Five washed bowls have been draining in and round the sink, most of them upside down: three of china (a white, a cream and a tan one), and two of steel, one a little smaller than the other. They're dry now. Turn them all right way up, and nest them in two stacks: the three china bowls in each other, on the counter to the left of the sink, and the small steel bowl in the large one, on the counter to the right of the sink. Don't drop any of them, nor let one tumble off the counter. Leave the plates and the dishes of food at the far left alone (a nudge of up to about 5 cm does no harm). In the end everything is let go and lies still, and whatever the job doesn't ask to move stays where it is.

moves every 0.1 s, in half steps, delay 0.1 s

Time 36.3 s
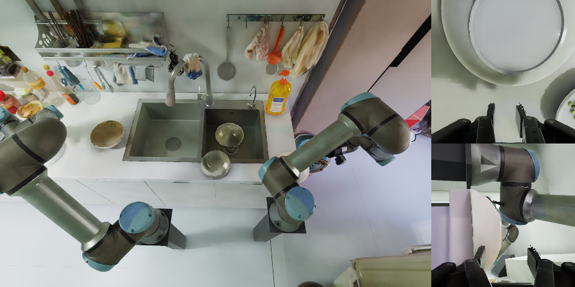C560 R622753373410470468528405512056 L247747406466592522445500417029

R503510492
hold
hold
hold
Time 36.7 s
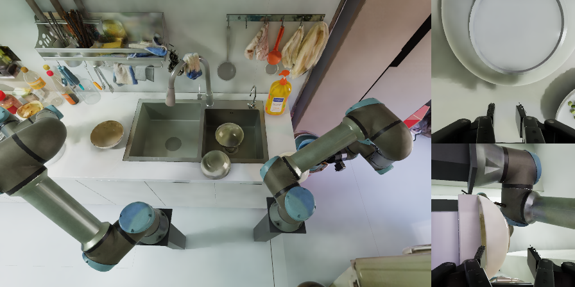C560 R623756371411466471532406511056 L247747406466592522445500417029

R498498500504502499500
R494492501511504493500
R488484500522506487500
R480474501533508478500
R473468503546510470500
R467464504557510465500
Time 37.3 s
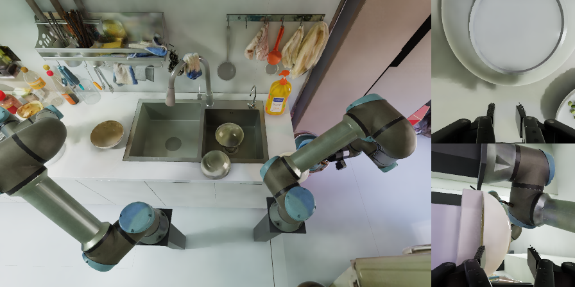C560 R620753371407479471524403495056 L247747406466592522445500417029

R465464504564508460500
R461466503570506459500
R461470505574502455500
R463474505577496453500
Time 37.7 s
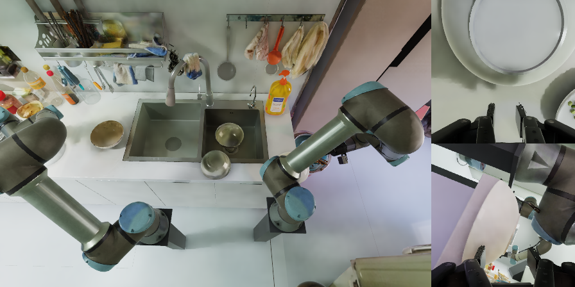C560 R614747372404514474499410456056 L247747406466592522445500417029

R465478506575490451500
R467482506573486453500
R471486508566484454500
R475488509560482457500
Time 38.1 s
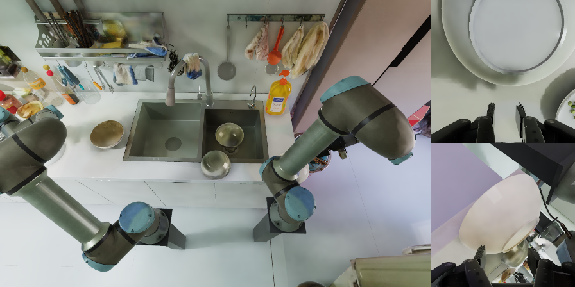C560 R608744373415551484480443420056 L247747406466592522445500417029

R479490507551482460500
R483494506543482467500
R489496505531486476500
R494498503520492484500
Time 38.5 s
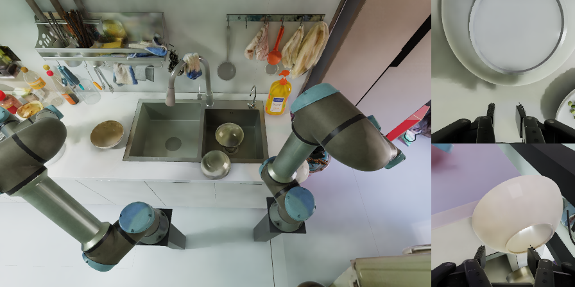C560 R604742374433574496481478404056 L247747406466592522445500417029

R496498501509496493500
hold
hold
hold
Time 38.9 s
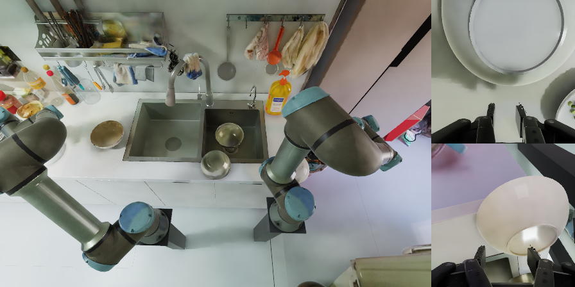C560 R603742374435576498482482403056 L247747406466592522445500417029

hold
R488498498500498498500
R460496495503494490500
R419496488506488483500
R386500477511484475500
R369508467514480472500
R370520459516480470500
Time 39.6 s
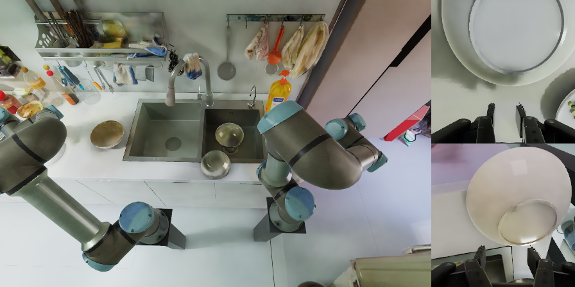C560 R589742371444583497487488401056 L247747406466592522445500417029

R384530459516480472500
R410532462515484478500
R443524475510490487500
R475512489505496495500
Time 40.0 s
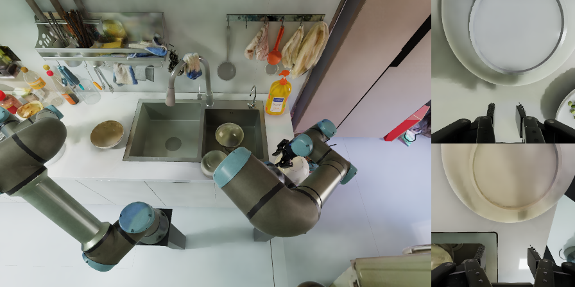C560 R569746365458591500498499400056 L247747406466592522445500417029

R494504497
hold
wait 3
R509502495500486500500
R519504490500470500500
